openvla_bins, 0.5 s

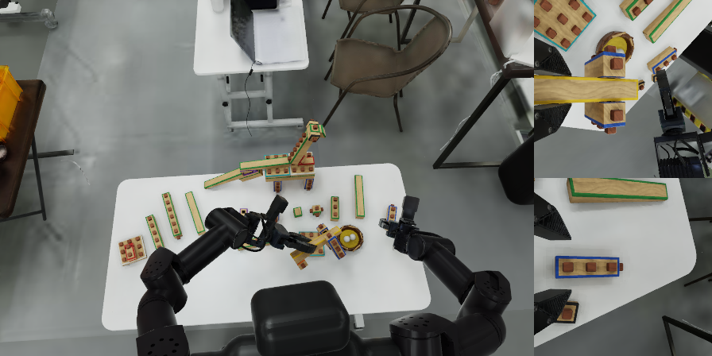R 474 174 1463, 14 -5 99, 97 23 -12, 57. L 149 231 1330, 84 32 44, 32 36 -88, 31. Camera 1464, -1 -45 -89

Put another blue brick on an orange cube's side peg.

132 128 151 128 128 128 142 128 128 128 128 128 128 0
